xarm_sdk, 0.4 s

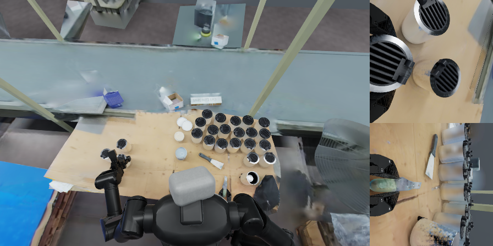R 138 -242 23, 89 -20 -40, -22 -98 -1, 24. L 390 496 1, 56 19 -81, 32 -95 0, 80. Camera 29 7 1345, 43 0 -90, -3 -100 -2
right.set_servo_cartesian([137.9, -242.2, 22.6, -179.0, -66.3, -13.6])
right.set_gripper_position(219)
left.set_servo_cartesian([390.0, 495.6, 0.6, -179.9, -36.2, 18.8])
left.set_gripper_position(740)

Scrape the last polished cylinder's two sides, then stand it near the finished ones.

right.set_servo_cartesian([135.7, -241.1, 21.0, -178.6, -66.1, -13.7])
right.set_gripper_position(0)
left.set_servo_cartesian([392.3, 495.1, 1.4, -180.2, -36.6, 18.8])
left.set_gripper_position(355)
